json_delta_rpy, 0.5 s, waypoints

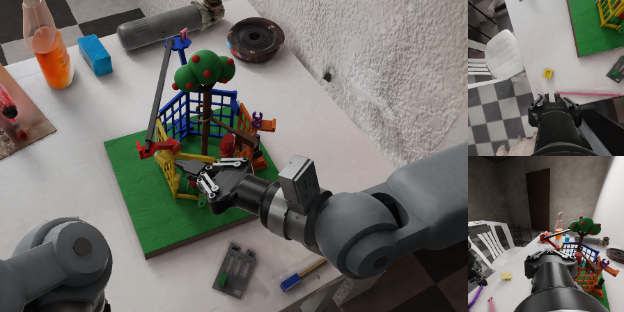R 463 60 234, 80 49 -34, 52 -85 -1, 0. L 314 269 84, 9 9 -99, -16 -98 -10, 19. Camera 66 184 845, 51 -28 -81, -38 -92 8

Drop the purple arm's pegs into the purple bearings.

{"left": {"position": {"x": -36.0, "y": 13.5, "z": -9.2}, "rotation": {"roll": -2.1, "pitch": 7.5, "yaw": 7.5}}}
